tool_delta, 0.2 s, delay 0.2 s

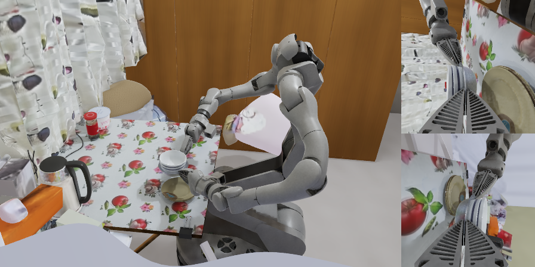R -88 1156 1507, -39 30 -87, -13 -95 -27, 3. L -82 1152 1385, -53 30 80, 15 95 -26, 2. Camera 1251, 0 56 83, 100 0 0

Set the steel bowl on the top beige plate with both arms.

R536511546501506497497 L490526443499494497498
